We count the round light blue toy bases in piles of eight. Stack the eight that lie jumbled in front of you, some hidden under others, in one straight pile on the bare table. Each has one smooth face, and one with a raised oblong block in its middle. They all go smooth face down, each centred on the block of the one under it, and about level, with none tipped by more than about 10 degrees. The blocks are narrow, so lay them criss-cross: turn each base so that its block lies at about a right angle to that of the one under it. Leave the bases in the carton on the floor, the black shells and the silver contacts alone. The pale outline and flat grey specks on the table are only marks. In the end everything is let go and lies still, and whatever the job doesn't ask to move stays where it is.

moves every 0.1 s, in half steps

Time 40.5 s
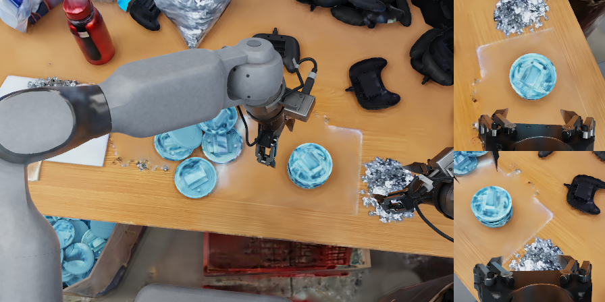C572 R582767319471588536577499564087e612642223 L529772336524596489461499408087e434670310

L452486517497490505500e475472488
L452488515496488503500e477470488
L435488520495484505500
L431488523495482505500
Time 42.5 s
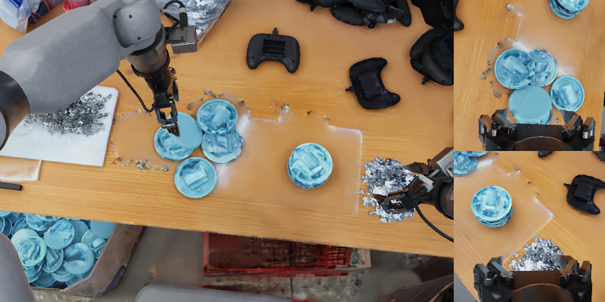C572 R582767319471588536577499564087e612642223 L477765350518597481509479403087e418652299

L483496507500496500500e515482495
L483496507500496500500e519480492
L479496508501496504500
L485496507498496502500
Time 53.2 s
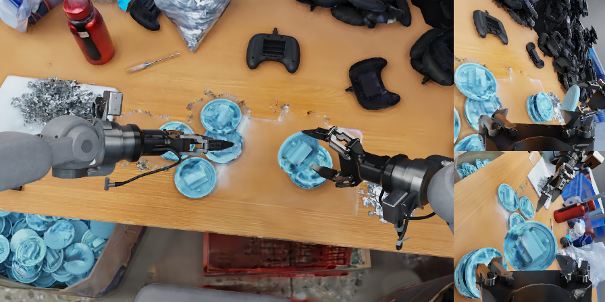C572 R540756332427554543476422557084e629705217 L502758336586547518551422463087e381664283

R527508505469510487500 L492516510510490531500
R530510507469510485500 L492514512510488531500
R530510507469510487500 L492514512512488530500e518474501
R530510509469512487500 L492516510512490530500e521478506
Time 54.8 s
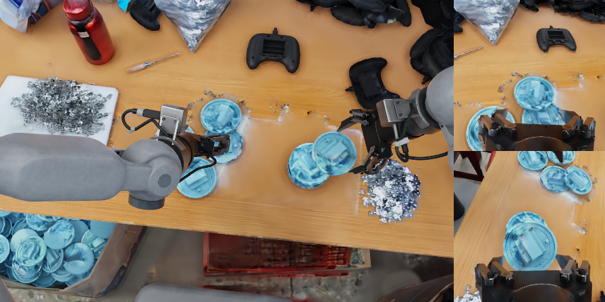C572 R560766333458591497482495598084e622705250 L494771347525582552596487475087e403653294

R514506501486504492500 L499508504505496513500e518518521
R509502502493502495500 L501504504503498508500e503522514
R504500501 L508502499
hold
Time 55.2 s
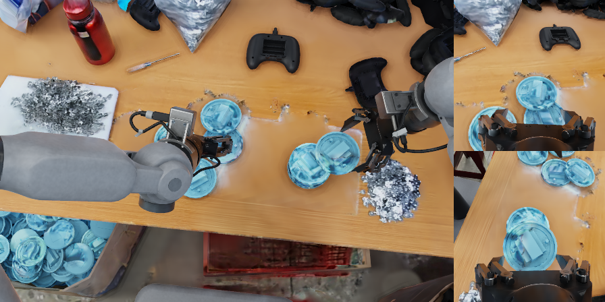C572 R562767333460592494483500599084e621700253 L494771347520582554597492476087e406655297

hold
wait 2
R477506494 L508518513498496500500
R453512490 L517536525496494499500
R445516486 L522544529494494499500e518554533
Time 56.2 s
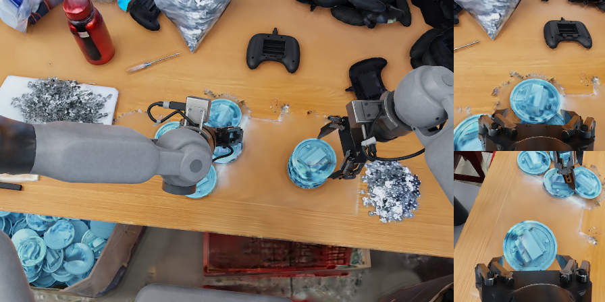C572 R550771331460592494484500599084e620698255 L498782355517584552598492482087e411667304

R495516497 L506518513e492540510
R498510498e499488504 L505512505
R498506500e499486504 L502504502
R500500502500500498514 L500500500500500500494
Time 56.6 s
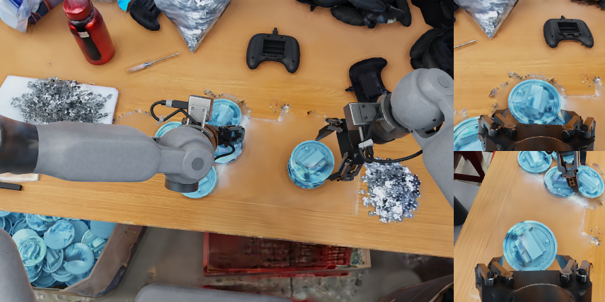C572 R550773331460592493483500599084e620697255 L499784356517584552598492482087e410672305

L500500500500500500494
L500500500500500500488
L500500500500500500488
L500500500500500500488
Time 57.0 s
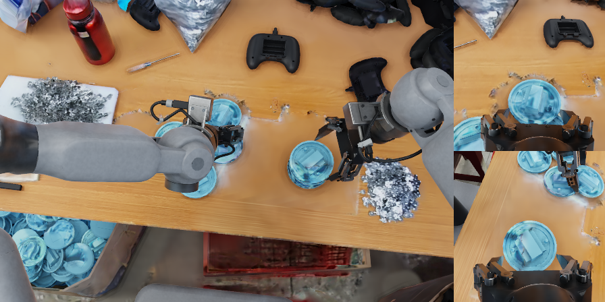C572 R550773331461592493484500599087e620696255 L499784356517584552598492482082e410671305

L500500500500500500494
L500500500500500500494
R514490501 L502484502500502498494
R527480505 L505468503500506498504
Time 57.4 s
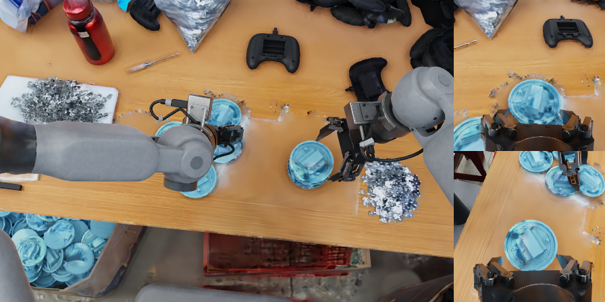C572 R551772331461592492483501599087e620696255 L499783356518584551598491480082e409671304

R546470508502508502500 L511462502502514498500
R558466506503514504500 L514466499504522497500e467498486
R565466502503518504500 L514476497504526497500e465504484
R564468503503520504500e518478454 L517484493503528495500
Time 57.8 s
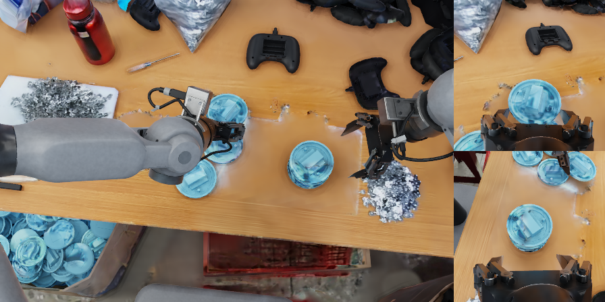C572 R563766331459591498493499600087e623694248 L502777356528583549593490464082e403670302

R547476501503516504500e514476465 L511490494502520498500
R551480499503520504500 L507492495502520498500
R560480495501524506500 L513490495504526497500
R560480497501524504500 L508494497502522498500
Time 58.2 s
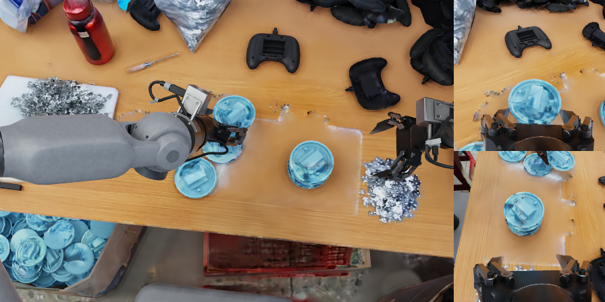C572 R573762331456590504506499600087e626692240 L505775354537581545586489450082e400669300

R557478500503524504500 L509494496502522498500
R560476497503526506500 L510492498504526497500
R560480497503524506500 L510494498504524497500
R531488500502512502500 L510492498504526497500
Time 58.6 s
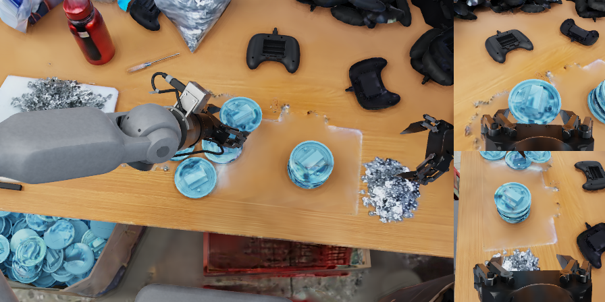C572 R586758330455588513524498597087e628692230 L509773352548579537572488432082e397669298

R506494501 L515490493504534497500
R498496502 L516490497504536497500
R498496502 L516490497503534495500
R498496502 L514490497505534495500
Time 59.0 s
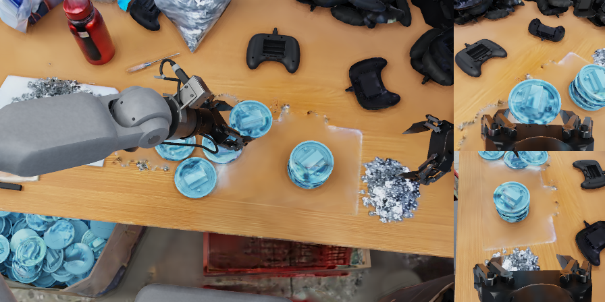C572 R586758330455588513525498597087e628692230 L513771350559577525551488415082e397668298

R500496502 L514490497506536497500
Re500486498 L516492497504536497500e520492509
Re500486500 L518490497504536497500
L516490499506536497500
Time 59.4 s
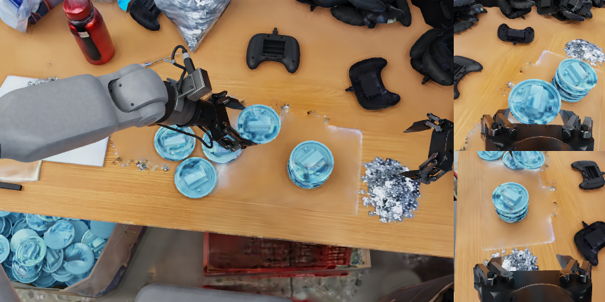C572 R586757330455588514525497597087e628690230 L516769347566574509524490403082e400668299

L518490499505536495500
L518494497504536497500
L518494497504536497500
L520492498505536495500
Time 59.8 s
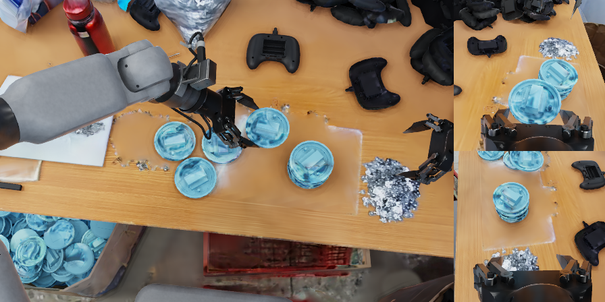C572 R586758330455588514525497597087e628690230 L520767345569572491496492400082e407668303

L520492498505536495500
L520490498504536497500
L522488498506536497500
Re500486500 L520490500505534495500
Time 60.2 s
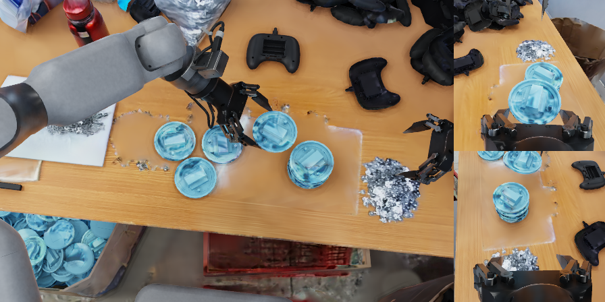C572 R586758330455588514525497597087e628690230 L523765343567571476471495404082e415671306

Re500486500 L518494499504528497500
L514496501504522497500
L514492499504520497500
L514494499502520498500
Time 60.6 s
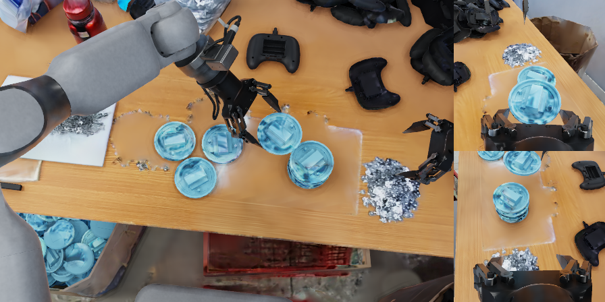C572 R586758330455588514525497597087e628689230 L526763342562570464452498412082e423674310

L516494497502522498500e533526512
L512496500504516497500
L511496502502506498500
hold
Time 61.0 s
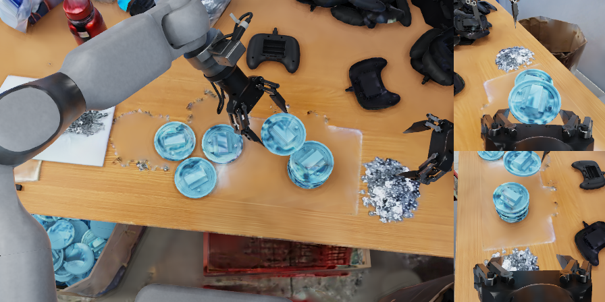C572 R586758330455588514525497597087e628688230 L527763342560570460444500417082e427677311

hold
hold
hold
L519504484
L540510472500502500500
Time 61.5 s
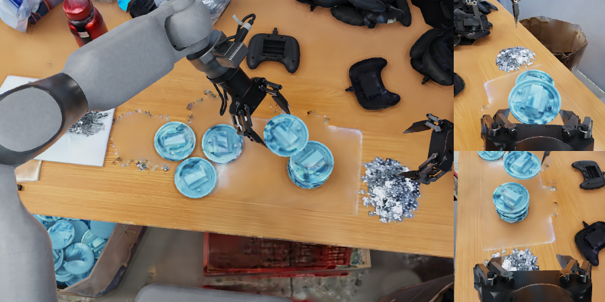C572 R586758330455588514525497597087e628688230 L530764341560570460444500417082e428677311

L550510462
L550510462
L542512466500504500500
L541512468e513522506
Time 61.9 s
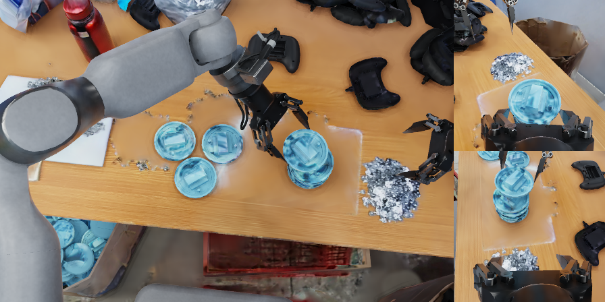C572 R586758330455588514525497597087e628688230 L539766334558570459443500418082e433678312

L529514480e505526505
L520512486
L507514495
L504514497
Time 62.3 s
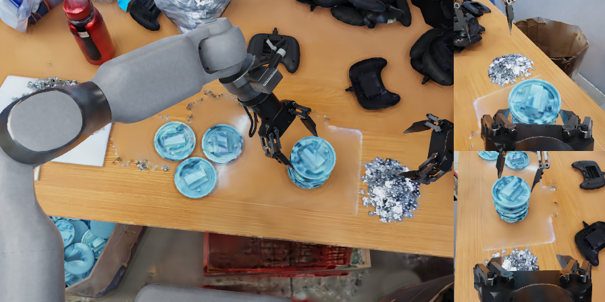C572 R586758330455588514525497597087e628688230 L542768332559570459442500418082e434681312

L500510500
L500506500e494514501
L500502500500500500514e494512501
L500500500500500500507
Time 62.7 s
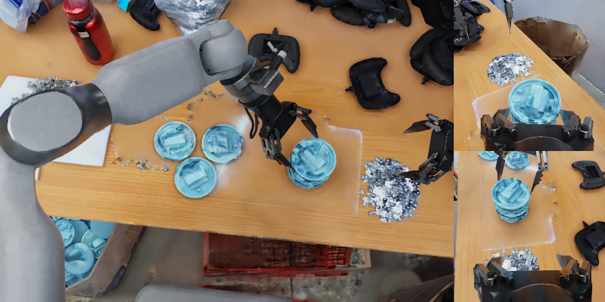C572 R586758330455588514525497597087e628688230 L543770331558570458442500418084e433683313

L498500502500500500505
hold
hold
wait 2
L489492508
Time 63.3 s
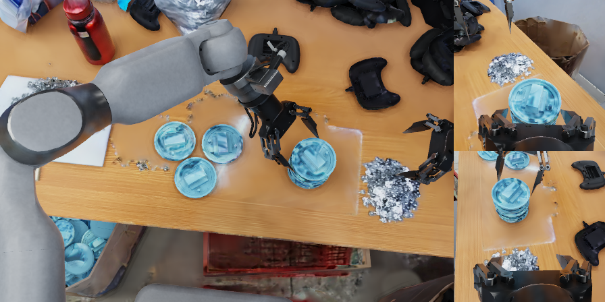C572 R586758330455588514525497597087e628688230 L542769331558570458442500419087e433683312

L479482516
L460478524500494502500
L447478522503490504500
L436486516503486504500
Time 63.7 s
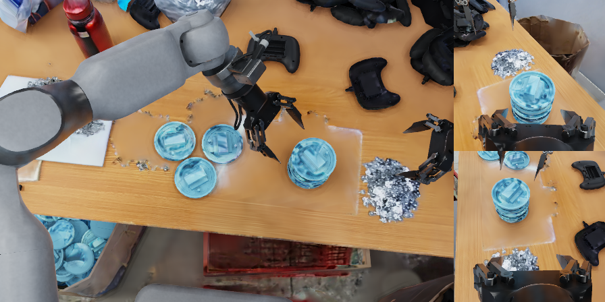C572 R586758330455588514525497597087e628688230 L534766336559571462446499416087e426680311

L431494511501484506500e426488483
L448500506499488506500e447496487
L456498502500488502500
L442502503503484506500
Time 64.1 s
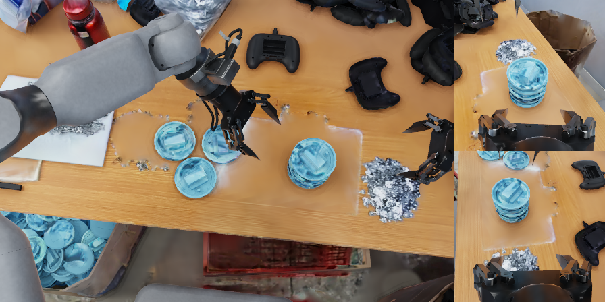C572 R586758330455588514525497597087e628688230 L522766338560573469456498410087e414677308

L430506505501482508500
L433506500501482506500
L431510501501482506500
L427512501501482508500
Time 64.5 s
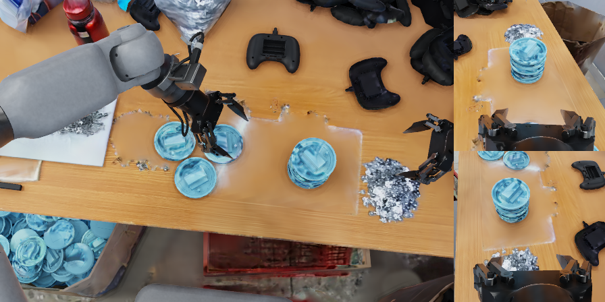C572 R586758330455588514525497597087e628688230 L508767339561577478469497405087e400674301

L431510501501480508500
L429508501501480508500
L429510501501480508500
L429510503501480508500
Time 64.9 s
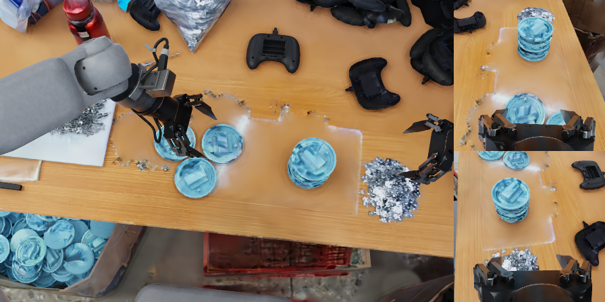C572 R586758330455588514525497597087e628688230 L493770340559580488484497401087e389672294

L429510501501482508500
L429510503501482506500
L431510503501480506500
L429510503501478508500
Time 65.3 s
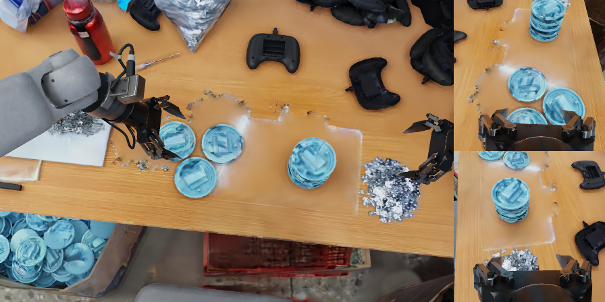C572 R586758330455588514525497597087e628688230 L479772341555583497499497400087e380672285

L437508501501482508500
L460504501501490504500
L468504502500492502500
L466506502503490504500
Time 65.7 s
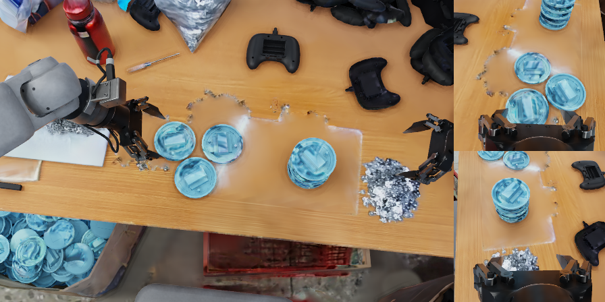C572 R586758330455588514525497597087e628688230 L471773342553585502507498400087e375672280

L466506502503490504500
L473504499500492502500
L478502502500494502500
L482502501500496502500
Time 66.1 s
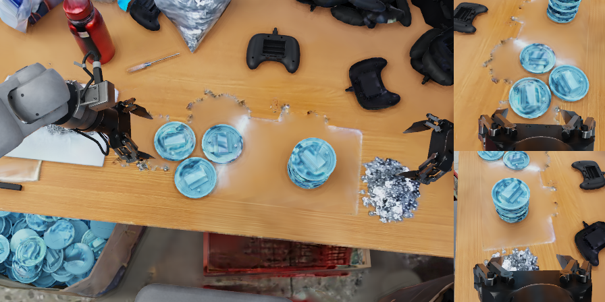C572 R586758330455588514525497597087e628688230 L465774342551586506513499401087e372673276

L486502501500496502500
L484502501500496502500
L484502501500496502500
L486502501500496502500e501486494
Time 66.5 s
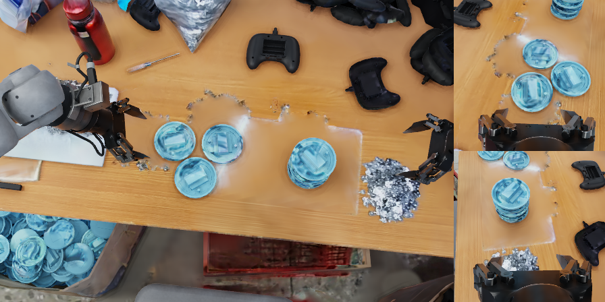C572 R586758330455588514525497597087e628688230 L461774342550586508517499401087e370673274

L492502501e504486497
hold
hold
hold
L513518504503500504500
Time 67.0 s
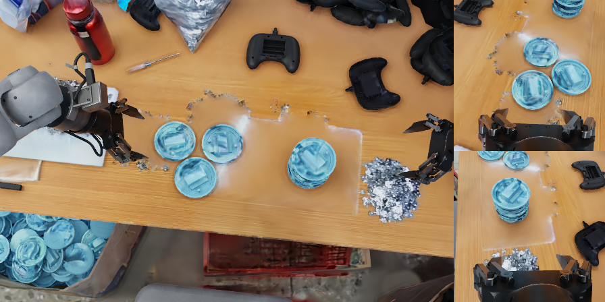C572 R586758330455588514525497597087e628688230 L461774342550586508517499401087e371671274

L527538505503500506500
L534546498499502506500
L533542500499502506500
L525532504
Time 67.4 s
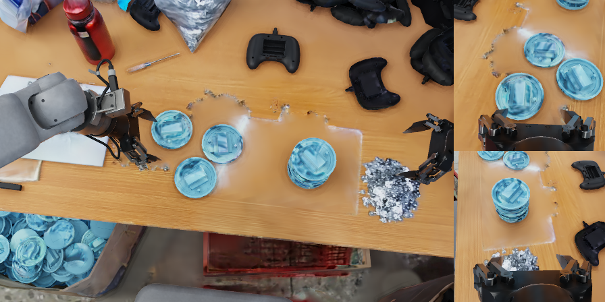C572 R586758330455588514525497597087e628688230 L467783344546588509517502401087e376672282

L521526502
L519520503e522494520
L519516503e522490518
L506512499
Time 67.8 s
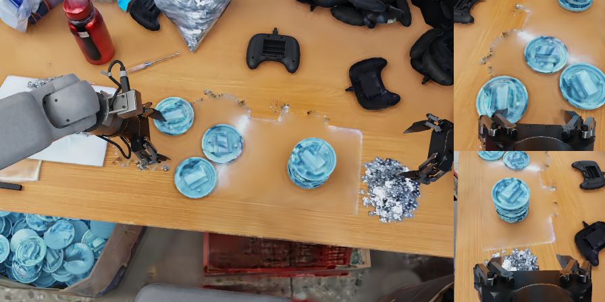C572 R586758330455588514525497597087e628688230 L471785345546588510516502401088e380672286

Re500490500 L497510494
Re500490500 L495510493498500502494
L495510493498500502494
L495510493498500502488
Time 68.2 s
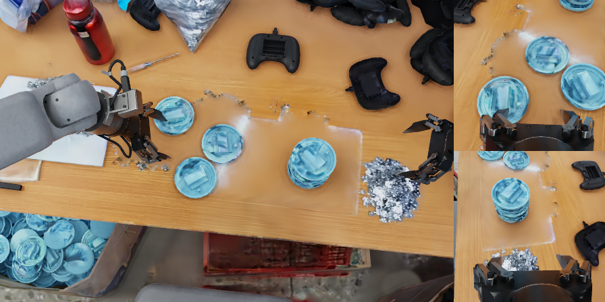C572 R586758330455588514525497597087e628687230 L471785346546588511517503401083e380671286

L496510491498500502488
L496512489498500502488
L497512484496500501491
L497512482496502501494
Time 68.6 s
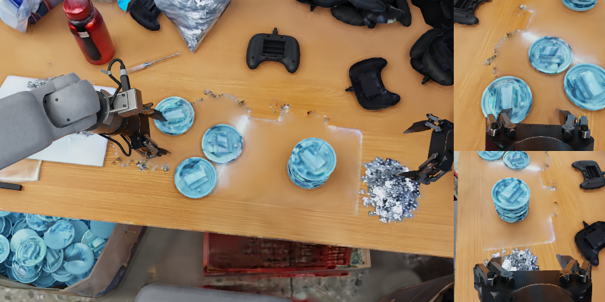C572 R586758330455588514525497597087e628687230 L471785347546588512517505402072e380671286

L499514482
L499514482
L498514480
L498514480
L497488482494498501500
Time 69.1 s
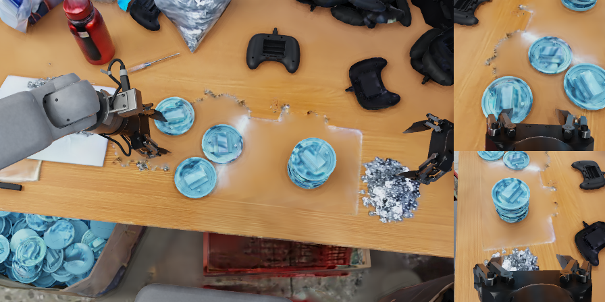C572 R586758330455588514525497597087e628687230 L471785346546588511517504402070e380671285

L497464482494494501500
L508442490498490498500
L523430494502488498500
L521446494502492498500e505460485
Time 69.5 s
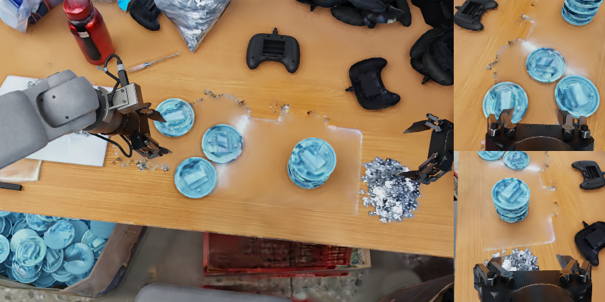C572 R586758330455588514525497597087e628687230 L473774344545588513525501403069e378667281

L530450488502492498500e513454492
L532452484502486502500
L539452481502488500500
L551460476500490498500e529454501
